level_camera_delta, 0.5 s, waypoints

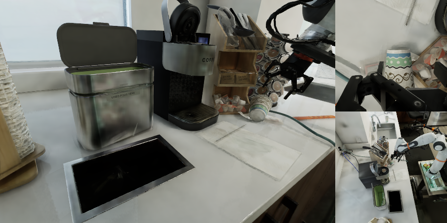R 409 187 620, -35 93 7, -81 -34 47, 83. Camera 319, 2 41 91, 100 -5 0

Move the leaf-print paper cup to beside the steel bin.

R518522525505492505500
